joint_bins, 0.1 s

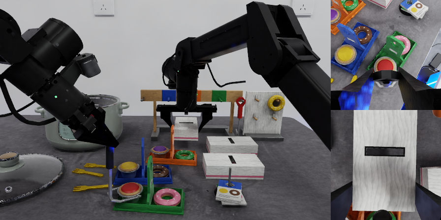R joints 31 140 126 -59 12 32, 485 -58 66, 35 -3 -94, -6 -100 1, 72. L joints -38 57 40 -33 14 15, 194 101 145, 34 -57 -74, -85 -52 1, 30. Camera -224 -15 309, 97 3 -25, 3 -100 0

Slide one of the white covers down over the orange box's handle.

128 128 137 120 128 128 90 127 131 129 129 127 127 0
